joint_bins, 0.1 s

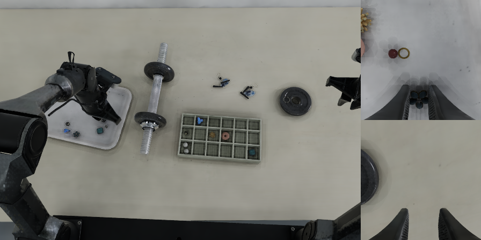R joints -20 108 -77 2 62 -2, 347 -422 106, 3 -1 -100, -33 -94 0, 26. L joints -10 113 -64 0 47 25, 331 249 20, -3 0 -100, -56 -83 1, 16. Camera 0 2 855, 36 2 -93, 3 -100 -1

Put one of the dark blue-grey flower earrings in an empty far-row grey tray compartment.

128 128 128 128 128 128 65 128 126 126 128 131 128 29
